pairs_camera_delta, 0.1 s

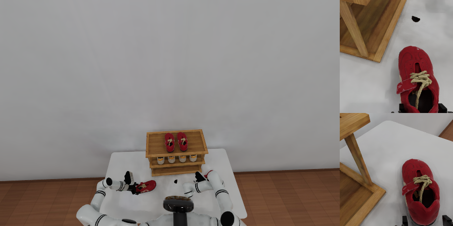R 277 593 1251, 48 23 84, 66 53 -53, 61. L -258 608 1188, 47 48 74, 38 65 -66, 58. Camera 1366, -1 -70 -72

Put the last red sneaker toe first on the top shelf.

R: position x=+20 y=-2 z=+9 rotation rx=+0.0 ry=+1.1 rz=+0.6 grip=+1 | L: position x=-34 y=-43 z=-38 rotation rx=-0.9 ry=-6.9 rz=-4.5 grip=-41
